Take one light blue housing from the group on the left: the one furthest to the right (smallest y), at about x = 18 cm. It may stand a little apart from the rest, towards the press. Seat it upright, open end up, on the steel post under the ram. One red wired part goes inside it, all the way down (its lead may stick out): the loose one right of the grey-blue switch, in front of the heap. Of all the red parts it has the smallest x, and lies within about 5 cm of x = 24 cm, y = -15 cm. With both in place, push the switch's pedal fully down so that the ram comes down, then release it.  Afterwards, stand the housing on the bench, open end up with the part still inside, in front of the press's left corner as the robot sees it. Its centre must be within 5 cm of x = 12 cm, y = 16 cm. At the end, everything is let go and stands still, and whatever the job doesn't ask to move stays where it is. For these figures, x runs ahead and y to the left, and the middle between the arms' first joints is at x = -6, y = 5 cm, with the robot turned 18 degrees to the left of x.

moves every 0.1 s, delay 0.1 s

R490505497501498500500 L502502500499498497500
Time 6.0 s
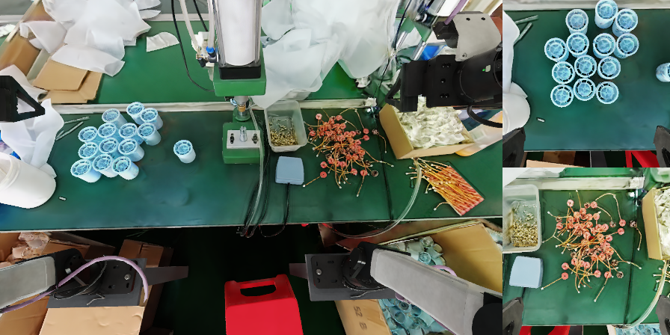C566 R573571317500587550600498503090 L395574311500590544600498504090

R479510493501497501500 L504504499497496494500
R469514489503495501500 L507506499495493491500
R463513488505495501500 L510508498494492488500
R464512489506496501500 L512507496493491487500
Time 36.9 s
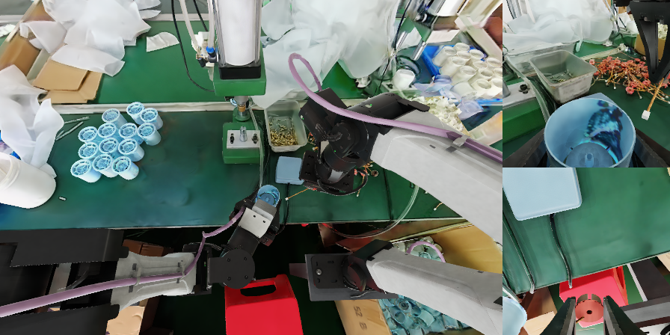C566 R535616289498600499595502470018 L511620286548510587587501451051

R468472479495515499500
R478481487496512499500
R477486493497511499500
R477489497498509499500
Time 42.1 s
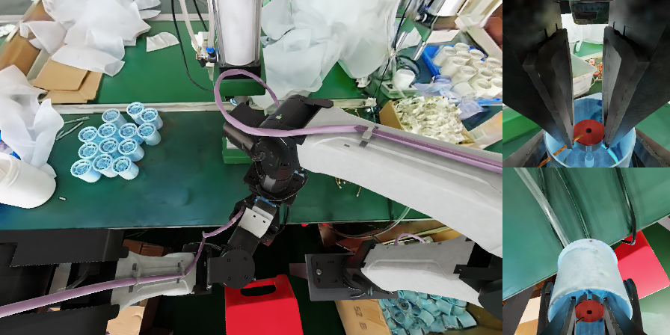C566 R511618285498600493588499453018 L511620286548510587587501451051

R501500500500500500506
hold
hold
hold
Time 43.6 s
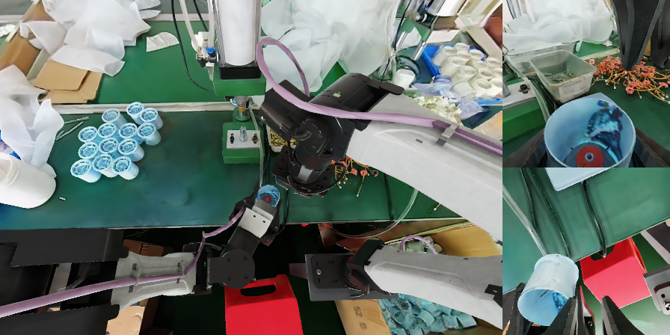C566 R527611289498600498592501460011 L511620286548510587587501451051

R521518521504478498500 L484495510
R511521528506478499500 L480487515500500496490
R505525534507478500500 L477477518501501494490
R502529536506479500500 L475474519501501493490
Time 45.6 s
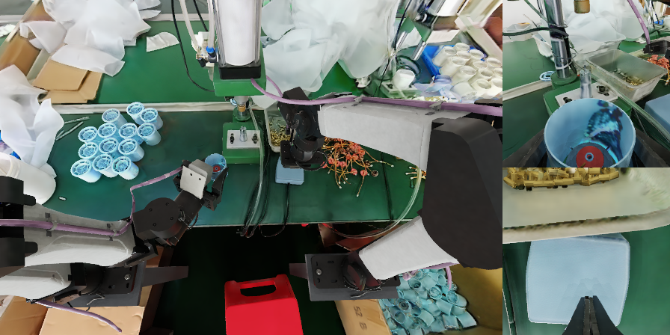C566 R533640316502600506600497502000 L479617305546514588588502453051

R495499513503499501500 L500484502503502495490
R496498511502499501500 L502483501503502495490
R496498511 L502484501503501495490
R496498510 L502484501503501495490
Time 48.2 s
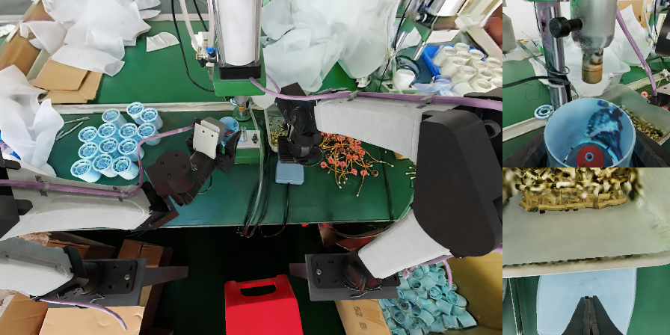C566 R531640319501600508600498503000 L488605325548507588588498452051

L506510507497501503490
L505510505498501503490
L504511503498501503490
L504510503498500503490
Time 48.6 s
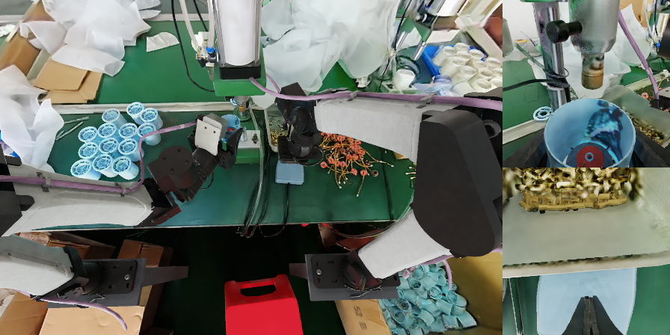C566 R531640319501600508600498503000 L489606326548508587588498452051

L503509503498500502490
L503508503498500502490
L502507502
L501505501
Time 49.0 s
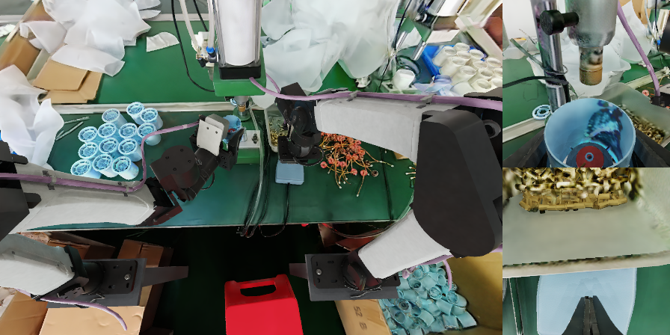C566 R531640319501600508600498503000 L489607326548509587588499452051

L501503501
hold
hold
hold
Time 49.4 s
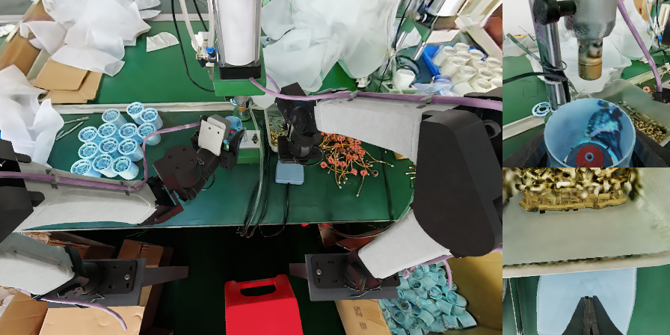C566 R531640319501600508600498503000 L489608327548510587588499452051

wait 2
L504499506
L507499512
L510499518
L511501518
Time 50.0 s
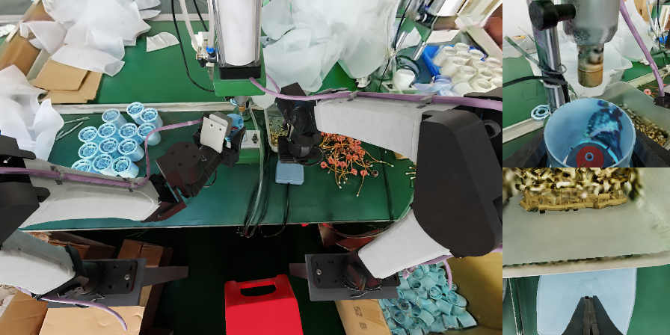C566 R531640319501600508600498503000 L491607330548510587588499452051

L511502518
L512503517
L509507514
L507510510
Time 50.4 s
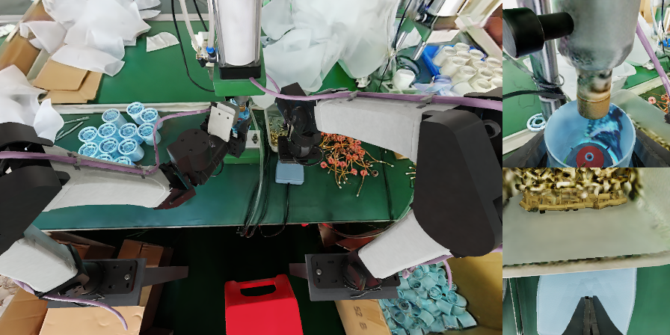C566 R531640319501600508600498503000 L495607336547509588588498452051

L504515504
L502515501
L501507500
L501503500502501498490
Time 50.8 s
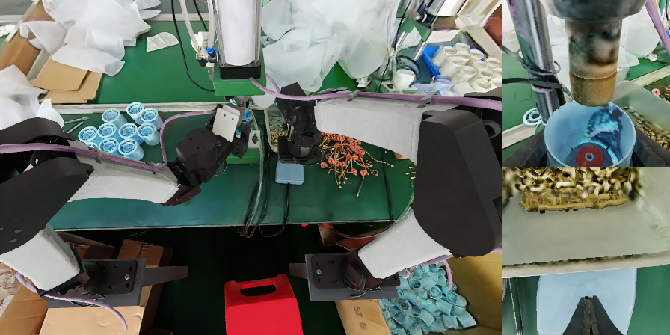C566 R531640319501600508600498503000 L495614337548513587588500452051

L500500500503500497490
L500503499503500498490
L500505499
L499505499
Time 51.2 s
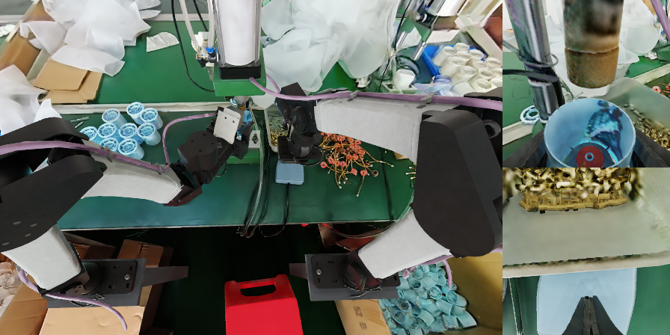C566 R531640319501600508600498503000 L496616338548512587588499452051

L499505498
L499503498
L499503498
L498503498
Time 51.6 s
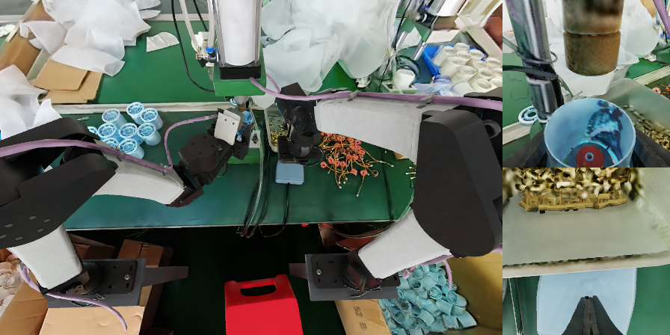C566 R531640319501600508600498503000 L496616338548510587588498452051

L498503498
L498503498
L498503498
L498503498
L498503498
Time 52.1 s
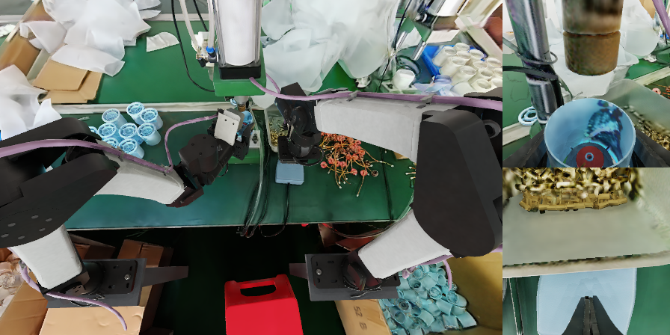C566 R531640319501600508600498503000 L496616338548509587588499452051

L498503498
L499503498
L499503499
L500503499
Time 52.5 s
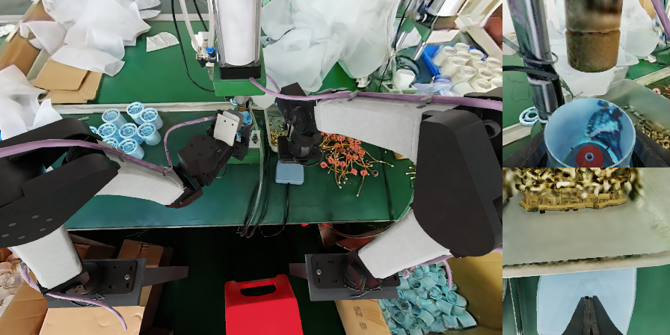C566 R531640319501600508600498503000 L496616338548509587588499452051

L500503499
L500503499
L500503500
L500503500
L500503500
L500503499
L500503500
L500502500499500500518
L500500500499500500518
R500504500 L500500500499500500514
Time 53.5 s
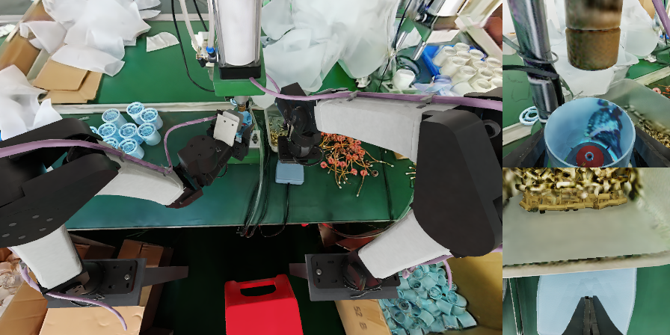C566 R531640319501600508600498503000 L495617337548510587588500452067

R500508500 L500496500
R500511500 L501493500
R501510499 L501492500
R502511497 L501492501
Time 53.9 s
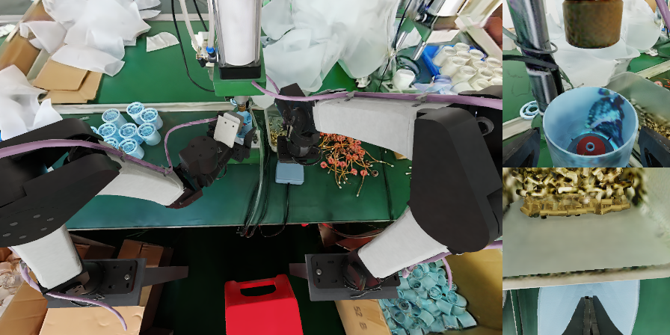C566 R531641321501600509600499503000 L495619337548512587588500452068

R502512496 L501491501
R503514495 L501491501
R503514494 L501491501
R503511494 L501492501
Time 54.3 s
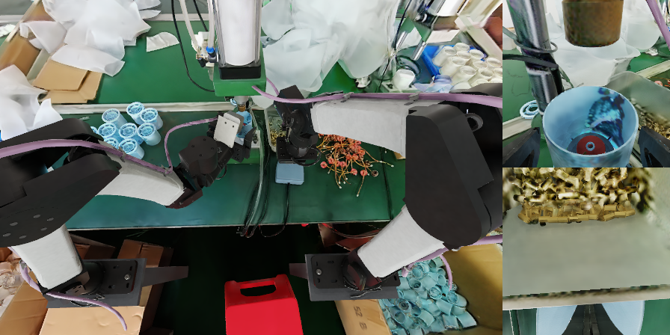C566 R531643321501600509600499503000 L495619337548512587588500452068

R502508494 L501492500
R502507494 L501492500
R502507494 L501492501
R502507494 L501492501
R502507494 L501492501
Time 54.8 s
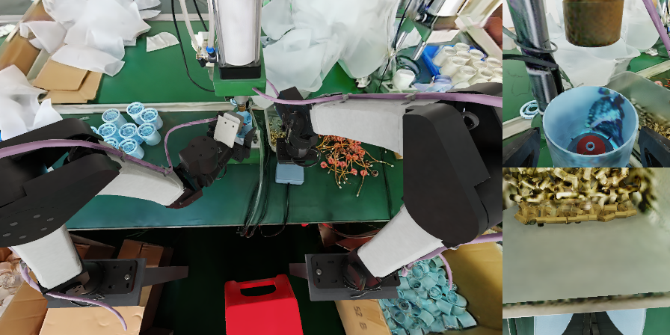C566 R531644321501600509600499503000 L495618337548512587588500452068

R503507495 L501493501
R502506494 L501494501
R502506495 L501496501
R502506494 L501497500
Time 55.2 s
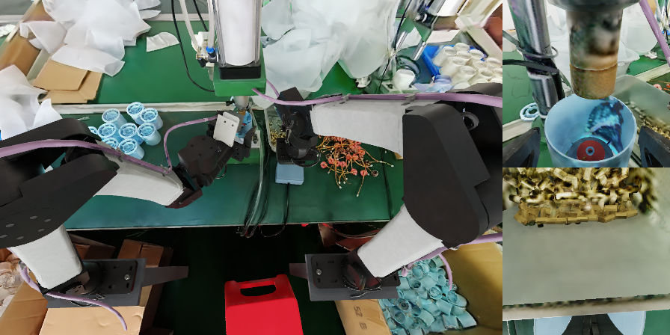C566 R531644321501600510600499503000 L495617337548511587588499452068

R502505494 L501498501
R502505494 L501498501
R502505494
R502505494
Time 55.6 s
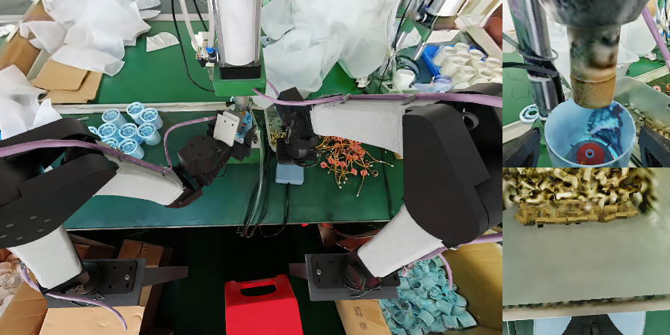C566 R531644321501600510600499503000 L496617338548510587588499452068

R502505494
R502505494
R502506496
R501507497
R501507497
R501507497
R501507497
R501507497
R501506497
R501507497
R501507497
R501507497
R501507497
R501507497
R501507497
R501507497
R501507497
R501507497
R501507497
R501510497
R501513497
R501513497
R501516497
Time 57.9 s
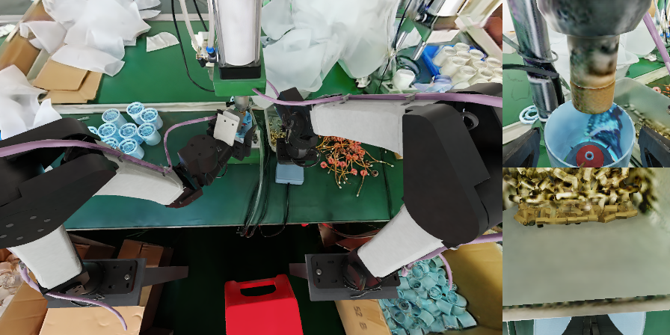C566 R531644321501600509600499503000 L496616338548510587588499452068

R501518497
R501518497
R501517497
R501515496
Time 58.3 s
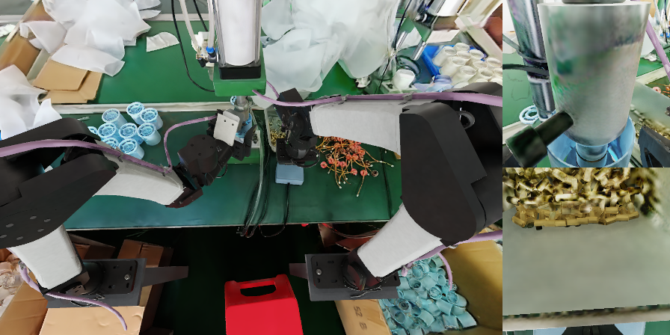C566 R531645322501599510600499503000 L496616338548510587588499452068

R502515495
R502515494
R502515494
R502515493497499499500
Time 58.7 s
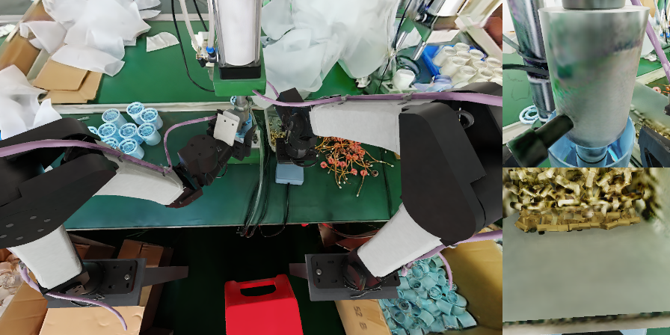C566 R530645322500599511600500503000 L496616338548510587588499452068

R503515493497499499500
R503515493497499499500
R503515493497500499500
R503515493497499499500
R503515493497499499500
R503515493497499499500
R503515492497500499500
R502506494497500499500
R502496495497500499500
R502484495497500499506
R502473496497500499506
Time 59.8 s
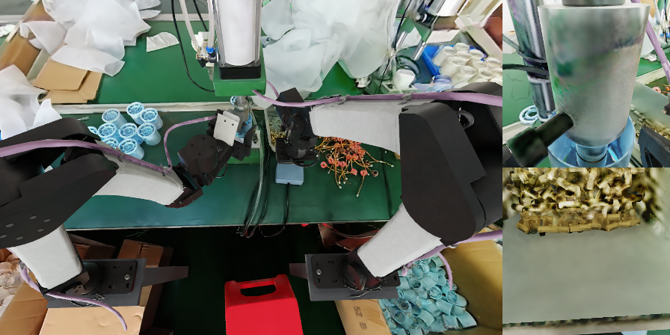C566 R530645322500599511600500503000 L496616338548510587588499452068

R507463489498500499522 L500500500500500500493
R511455482499499500521 L500500500500500500493
R510460483500499500512 L500500500500500500486
R514465476499499500527 L500500500500500500486
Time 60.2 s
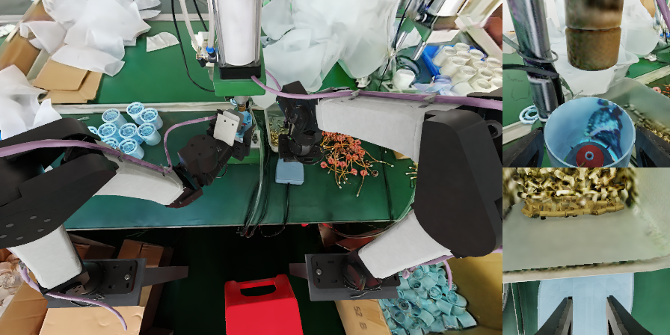C566 R532635320500599511600499502022 L496616338548510587588499452058

R517472470498499499526 L500500500500500500486
R517476470498499499514 L500500500500500500486
R516477471498499499513 L499501500500500500493
R513480474498499499512 L500500500500500500493
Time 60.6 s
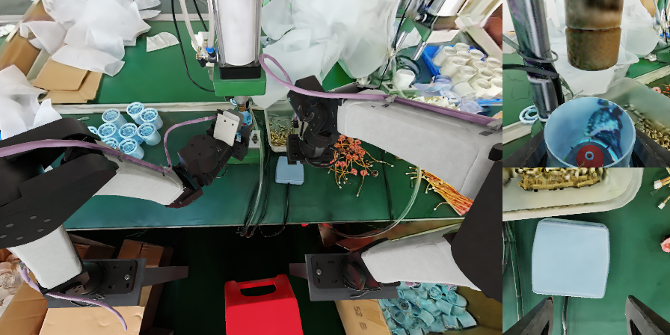C566 R536628313500599511600499502054 L496616338548510587588499452051

R510487480498499499507 L500497499500500500493
R507491485 L500494498
R505494490 L499489499
R504495493 L499485499
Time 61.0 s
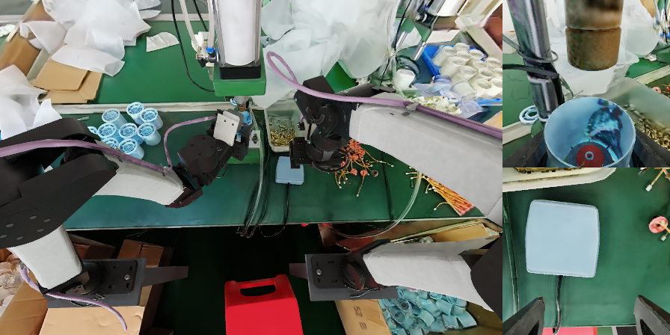C566 R538626310501600510600499502060 L496616338548510587588499452051

R503495493 L499484499
R503495494 L499484500
R502495495 L499487500
R502496497 L500488500
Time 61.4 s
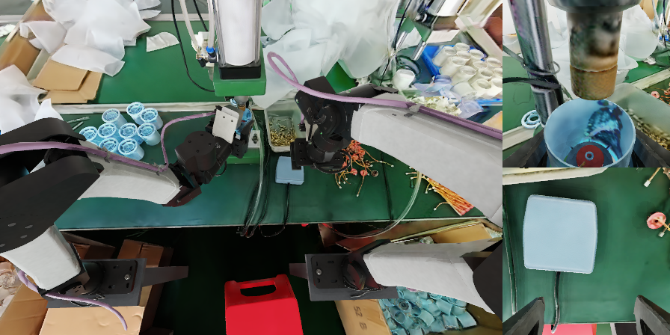C566 R539625309501600509600499503060 L495613337548510587588499452051

R501498498 L500486500
L500484500
L500486500
L500489500
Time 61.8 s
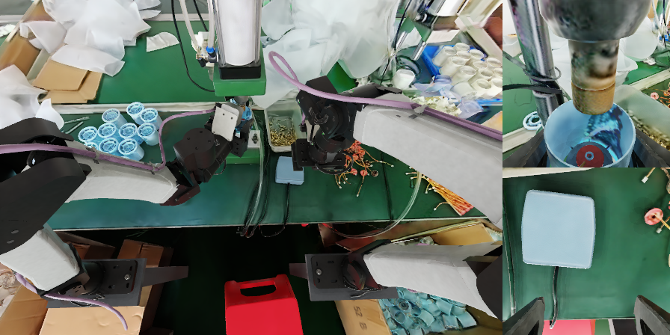C566 R539625308501600509600498503060 L495610337548511587588499452051

L500493500
L500494500
L500494500
L500494501
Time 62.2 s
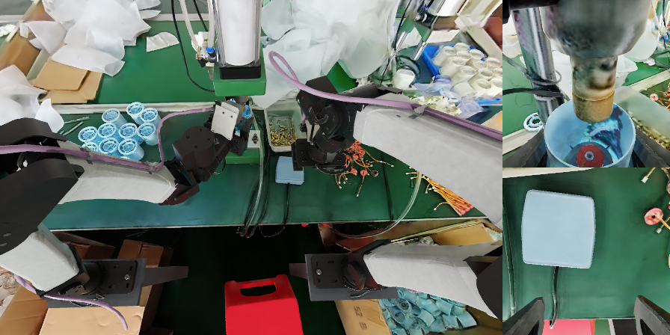C566 R539625308501600509600499503060 L495609337548511587588499452051

L500496501
hold
hold
hold
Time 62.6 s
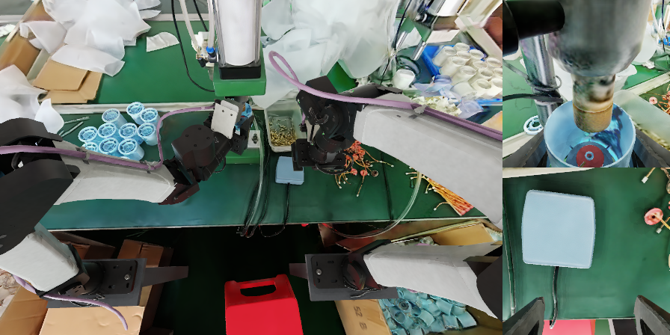C566 R539625308501600509600499503060 L495608337548510587588499452051

L495500493
L491500485
L487501478
L485504474
L483505469
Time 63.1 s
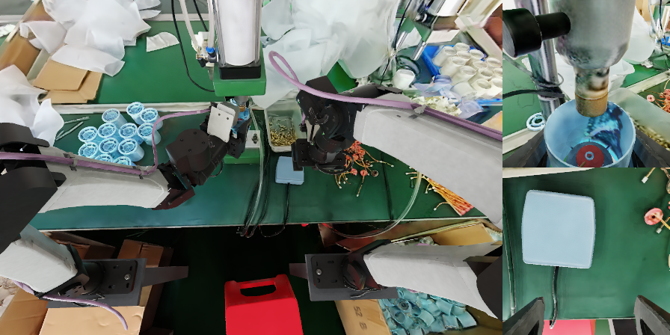C566 R539625308501600509600499503060 L493607332549511587587499451051

L479504466
L477511464501493499490
L477517467501488499490
L477523470501484499490
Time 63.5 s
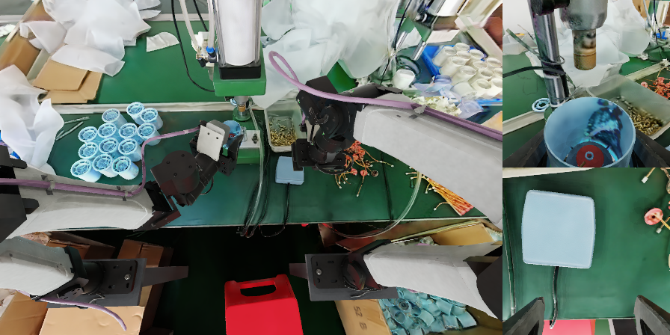C566 R539625308501600509600499503060 L488610320547511588588500453051

L474529473500481499490
L470535475500478499490
L469538475500477500490
L467537474500476500490
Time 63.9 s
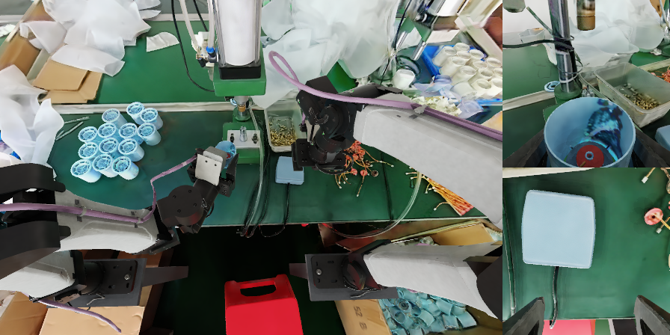C566 R539625308501600509600499503060 L485617310533510594594501466051

L466535474500475499490
L465534474500475499490
L465536478500478500490
L468536483500481501490
